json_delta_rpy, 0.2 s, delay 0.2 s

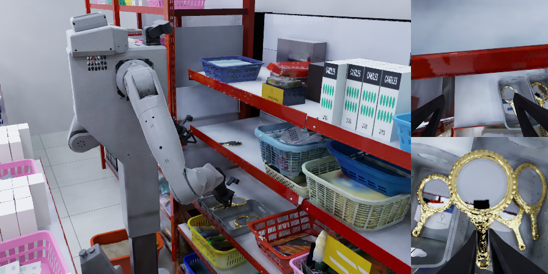R 409 -145 95, 42 14 -90, 34 -94 1, 17. L 364 254 309, 78 1 -62, 0 -100 -1, 89. Camera -302 -1632 1050, 35 87 -34, 93 -37 0

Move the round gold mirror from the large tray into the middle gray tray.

{"right": {"position": {"x": -7.4, "y": 27.8, "z": -2.3}, "rotation": {"roll": 0.0, "pitch": 0.5, "yaw": -1.7}, "grip": 0.00}}
